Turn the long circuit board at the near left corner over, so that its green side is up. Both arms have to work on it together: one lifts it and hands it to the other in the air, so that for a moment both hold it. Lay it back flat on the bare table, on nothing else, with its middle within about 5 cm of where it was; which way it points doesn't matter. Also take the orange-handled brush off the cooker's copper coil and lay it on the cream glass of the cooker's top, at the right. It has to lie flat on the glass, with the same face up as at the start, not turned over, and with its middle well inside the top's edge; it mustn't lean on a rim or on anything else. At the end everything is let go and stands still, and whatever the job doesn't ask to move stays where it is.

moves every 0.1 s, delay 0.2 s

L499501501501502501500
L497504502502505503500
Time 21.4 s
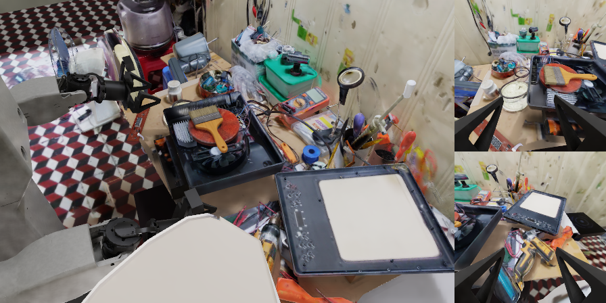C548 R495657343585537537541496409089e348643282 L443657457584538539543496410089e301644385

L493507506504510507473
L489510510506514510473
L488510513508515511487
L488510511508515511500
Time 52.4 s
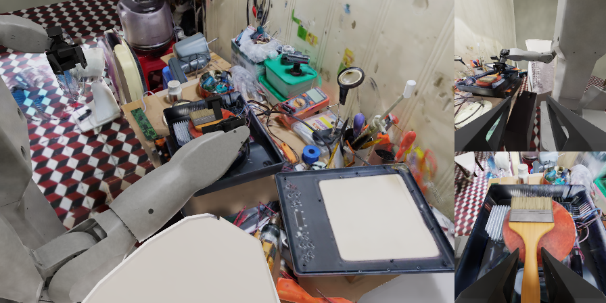C548 R487673428475569568594500535038e421647319 L378646472555495417417500445062e270595465

R501502499500501500470
R501502500500501500470
R500502500500500499483
R500502499499500500487
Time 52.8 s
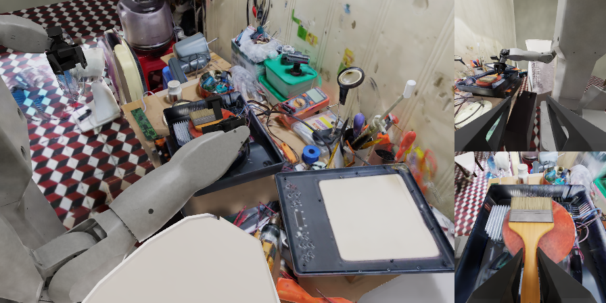C548 R487673428475569568594500535022e421647319 L378646472555495417417500445062e270595465

R500501499499500500487
R500501499500500500487
hold
hold
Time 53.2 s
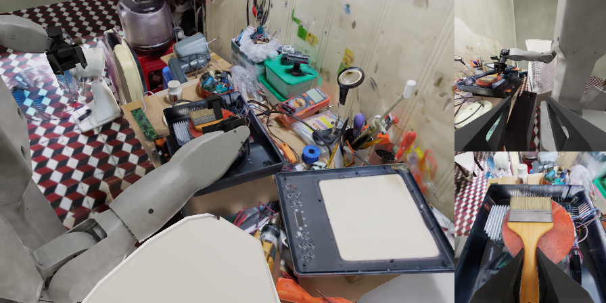C548 R487673428475569568594500535022e421647319 L378646472555495417417500445062e270595465

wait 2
R500498500
R499494500
R500486500500502500490
R501479500
R507472499502505500490
R514469497503509500490
R526472491503515500490
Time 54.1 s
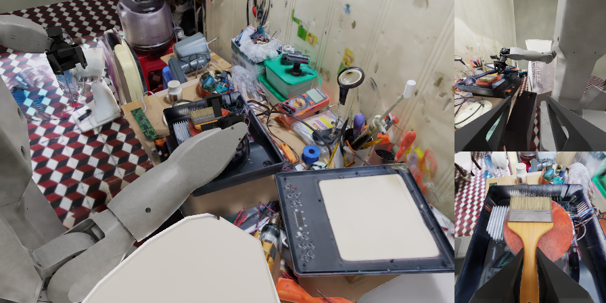C548 R487669428477570567595501531022e421647318 L378646472555495417417500445062e270595465

R532477488503518500490
R541488482503522500490
R546493480504524500490
R549496478504525500490
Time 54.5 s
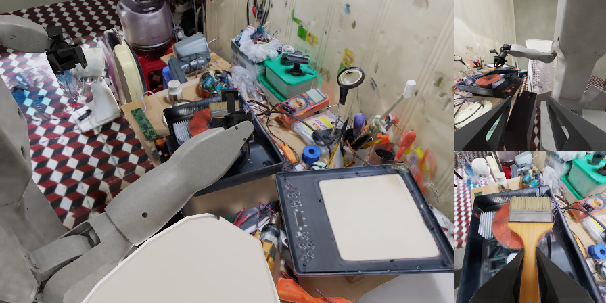C548 R503662420498569572600499504022e419648319 L378646472555495417417500445062e270595465

R550497477504525500490
R550498476504524501490
R549498476504523501490
R549498475504521501490
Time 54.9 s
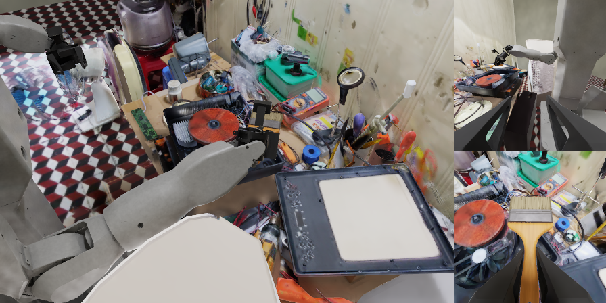C548 R525662408526567570594498467022e416648323 L378646472555495417417500445062e270595465

R550495475504520500490
R551493473505521499490
R550493471505522499490
R547496470505522500490
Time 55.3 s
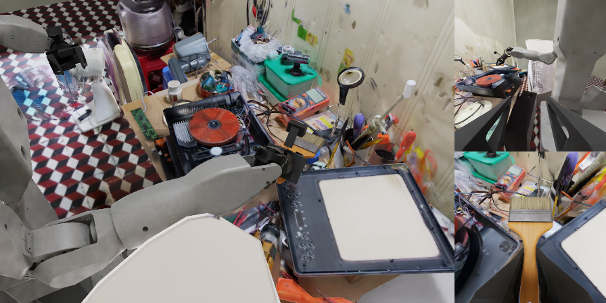C548 R545666392547566559579499438022e417646330 L378646472555495417417500445062e270595465

R545496470505521499490e516490517
R543498469505521499490e517490513
R542501467504520499490
R540503468504518499490
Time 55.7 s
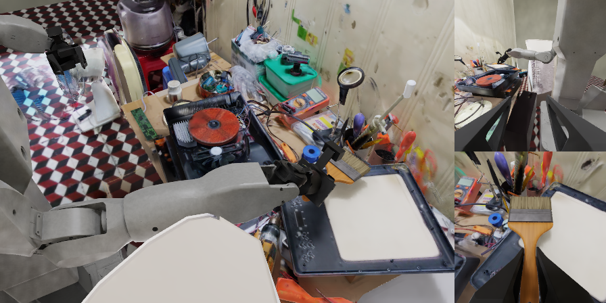C548 R563668377564563543555501416022e422642338 L378646472555495417417500445062e270595465

R536502475504515499490
R527501487504510499490
R521499496504507498490e516494496
R514498501503504498490e511499490
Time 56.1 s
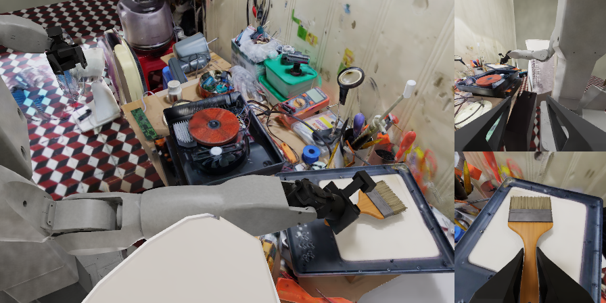C548 R577674360573563526532502405022e428639340 L378646472555495417417500445062e270595465

R510499499
R508497493
R507493495
R505492501
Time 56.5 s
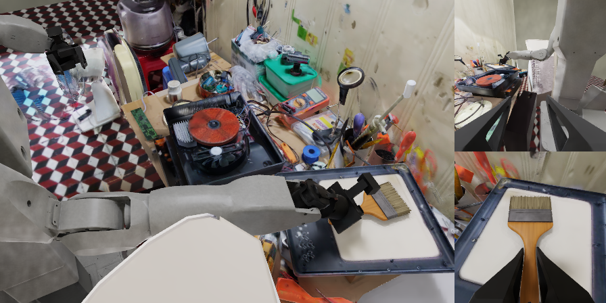C548 R579676362574562526530504405022e430638340 L378646472555495417417500445062e270595465

R504492502
R504491502
R503494502
R502495501
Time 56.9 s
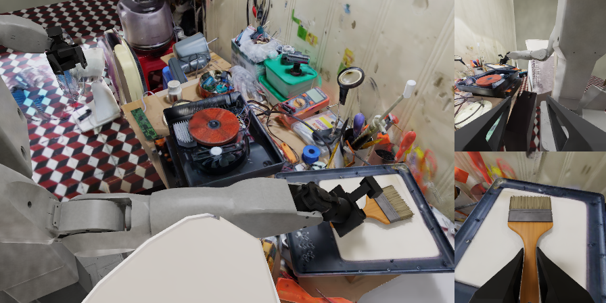C548 R580676361574562526530504405022e431638339 L378646472555495417417500445062e270595465

R501497501
hold
hold
hold
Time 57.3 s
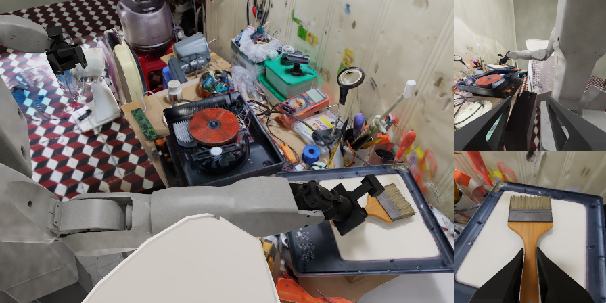C548 R580675362574562526530505405022e432637339 L378646472555495417417500445062e270595465

R502501501
R504504502501500500490
R506505503
R504506502e506501490
R502507500e504503487
R500510495
R500512493
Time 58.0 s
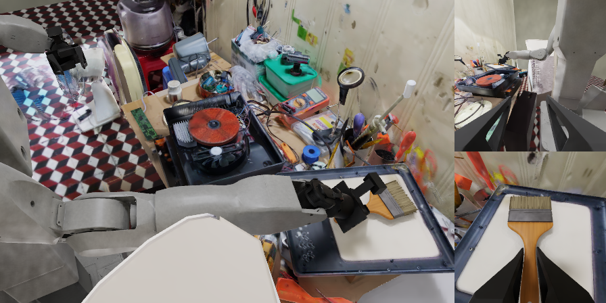C548 R582675365575560528531507405022e433637338 L378646472555495417417500445062e270595465

R499512497
R498512499
R498512499e501503489
R498513500e502503487
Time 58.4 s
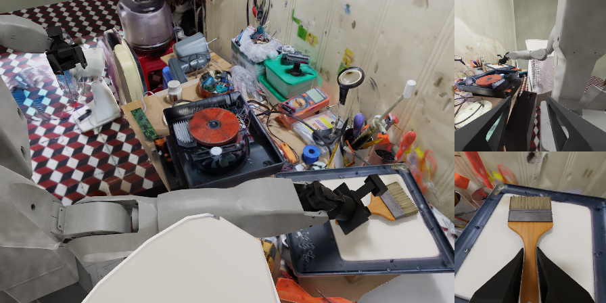C548 R583676363575560527530506405022e434637336 L378646472555495417417500445062e270595465

R498512497500499501522
R500500500500500500522
R500500500500500500518
hold
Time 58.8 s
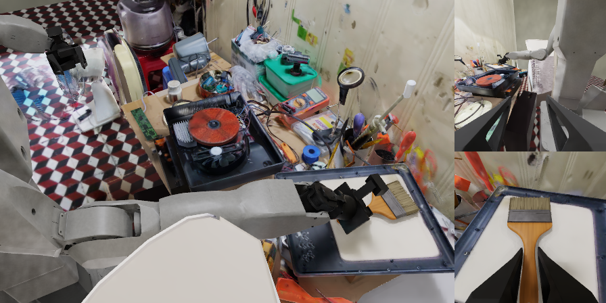C548 R584676363576559528530506405041e435638334 L378646472555495417417500445062e270595465

R498505499
R497501499
R497497498
R496483499
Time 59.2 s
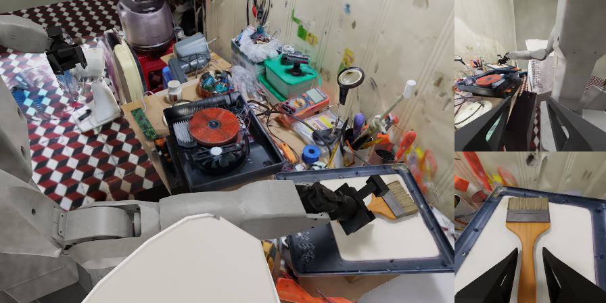C548 R584676363576559528530506405043e435638334 L378646472555495417417500445062e270595465

R494472500
R494466501e496504494
R493468503e497504494
R493480501
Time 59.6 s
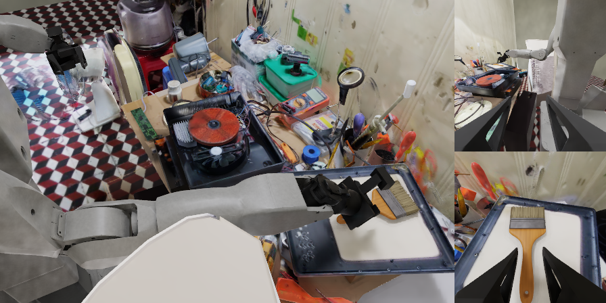C548 R584664363576559527530506405043e435638333 L378646472555495417417500445062e270595465

R496490497
R497500497
R497505497
R497506497
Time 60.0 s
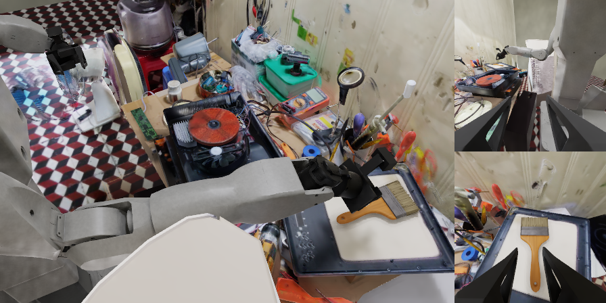C548 R582656366576558529531507405043e434638333 L378646472555495417417500445062e270595465

R497507497
R498506498
R498506498
R499504498
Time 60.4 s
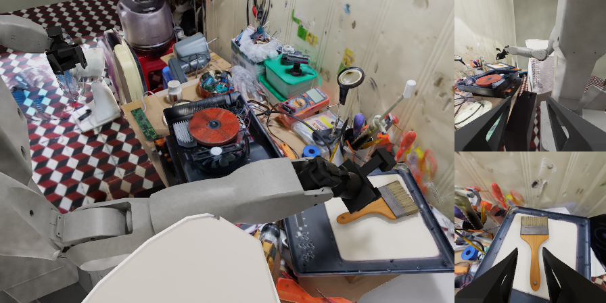C548 R582657366576558529531507405043e434639333 L378646472555495417417500445062e270595465

R499503499
hold
hold
hold
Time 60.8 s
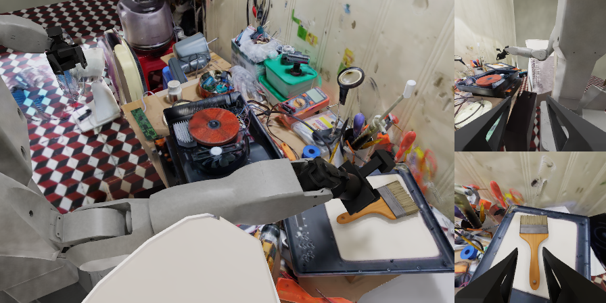C548 R581657365576559528530507405043e434639333 L378646472555495417417500445062e270595465

hold
hold
hold
hold
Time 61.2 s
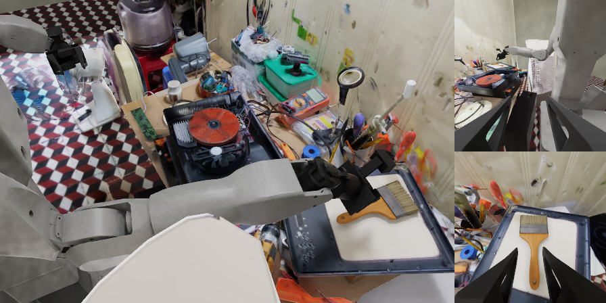C548 R581657365576559528530507405043e434639333 L378646472555495417417500445062e270595465

hold
hold
hold
hold
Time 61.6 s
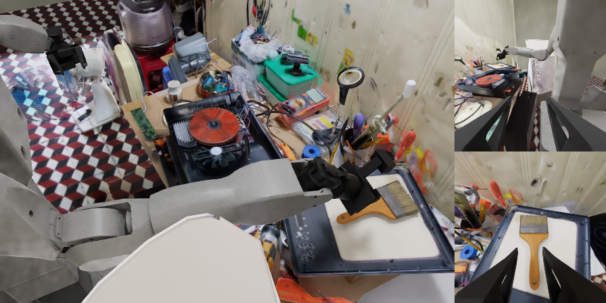C548 R581658365576559528530507405043e434639333 L378646472555495417417500445062e270595465

hold
hold
hold
hold
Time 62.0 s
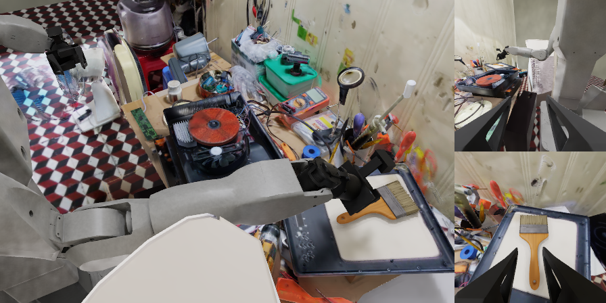C548 R581658365576559528530507405043e434639333 L378646472555495417417500445062e270595465

done
